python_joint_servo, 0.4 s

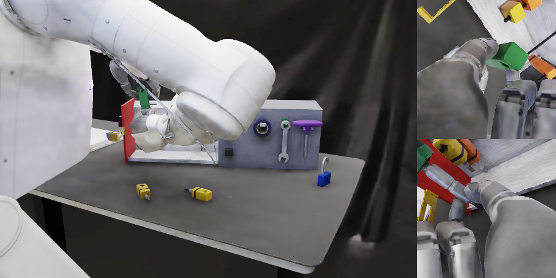R joints 32 -60 31 106 93 -36 -22, 384 -78 112, 80 60 -8, 60 -78 18, 10, tips -39 -91 192, -37 -105 191, -23 -77 97, -3 -80 91, 15 -86 82. L joints 111 -21 -27 113 -106 31 -24, 400 -43 202, 46 27 -85, 54 -84 3, 23, tips -41 83 196, -41 114 196, -20 77 100, 0 78 93, 19 82 85. Camera -416 -695 397, 84 46 -29, 48 -87 0
right.servo_j([0.557, -1.050, 0.544, 1.845, 1.628, -0.634, -0.381])
right.gripper.move(0.010)
right.move_thumb(-0.039, -0.091, 0.192)
right.move_index(-0.037, -0.105, 0.191)
right.move_middle(-0.023, -0.077, 0.097)
right.move_ring(-0.003, -0.080, 0.091)
right.move_little(0.015, -0.086, 0.082)
left.servo_j([1.940, -0.359, -0.474, 1.979, -1.858, 0.542, -0.419])
left.gripper.move(0.023)
left.move_thumb(-0.041, 0.083, 0.196)
left.move_index(-0.041, 0.114, 0.196)
left.move_middle(-0.020, 0.077, 0.100)
left.move_ring(0.000, 0.078, 0.093)
left.move_little(0.019, 0.082, 0.085)

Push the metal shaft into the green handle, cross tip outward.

right.servo_j([0.565, -1.051, 0.551, 1.859, 1.646, -0.644, -0.360])
right.gripper.move(0.000)
right.move_middle(-0.023, -0.077, 0.098)
right.move_little(0.015, -0.087, 0.082)
left.gripper.move(0.000)
